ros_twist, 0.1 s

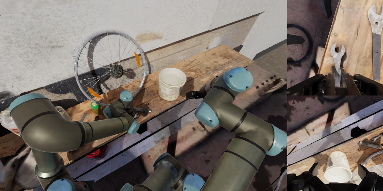R 370 -357 420, 48 -1 -88, -1 100 -2, 87. L 460 20 25, 0 0 -100, 69 72 0, 13. Camera -71 -55 980, 63 -3 -77, -4 -100 1

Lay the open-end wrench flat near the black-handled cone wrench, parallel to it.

right_twist: {linear: {x: 0.000, y: 0.000, z: 0.000}, angular: {x: 0.00, y: 0.00, z: 0.00}}
right_gripper: {position: 0.087}
left_twist: {linear: {x: 0.001, y: 0.000, z: -0.049}, angular: {x: 0.00, y: 0.00, z: 0.00}}
left_gripper: {position: 0.000}
